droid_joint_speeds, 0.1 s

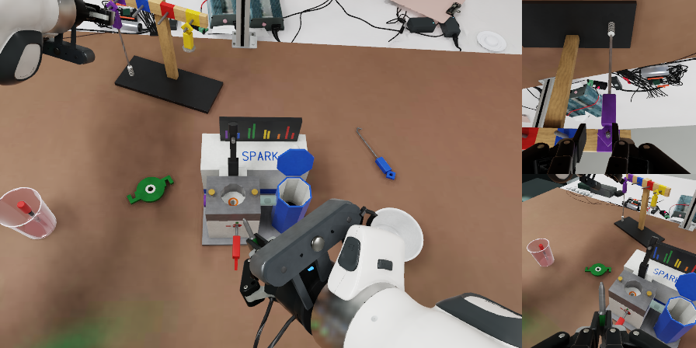R joints 24 -37 52 -152 -4 165 46, 184 -22 339, 60 45 -67, 60 -80 0, 10. L joints -8 23 -5 -115 22 190 163, 743 328 266, 72 -25 -65, 32 95 -1, 31. Camera 12 5 848, 49 -5 -87, 1 -100 7

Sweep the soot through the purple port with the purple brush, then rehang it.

[0.00, 0.00, 0.00, 0.00, 0.00, 0.00, 0.00, 1.00, -0.01, 0.00, 0.01, 0.00, 0.02, 0.00, -0.02, 0.64]
